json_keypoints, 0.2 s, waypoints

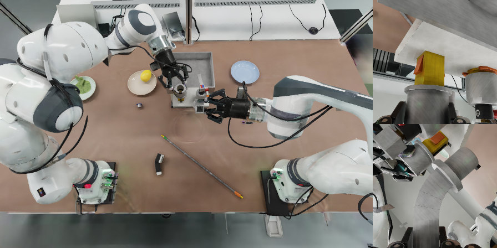R 227 -32 390, 19 97 -17, -64 -1 -76, 31. L 338 50 329, -74 -41 -53, 51 -86 -4, 49. Camera -54 20 937, 35 1 -94, -1 -100 -1
{"right": {"points": [204.3, -147.9, 410.5, 243.1, -31.5, 409.1, 210.4, -32.2, 370.3]}, "left": {"points": [427.0, 99.4, 392.2, 355.3, 20.3, 327.3, 320.5, 79.7, 330.1]}}

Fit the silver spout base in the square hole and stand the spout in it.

{"right": {"points": [204.3, -147.8, 410.6, 233.3, -31.6, 397.5, 220.4, -31.9, 382.2]}, "left": {"points": [426.5, 99.9, 388.3, 344.3, 37.1, 325.8, 329.7, 61.6, 326.9]}}
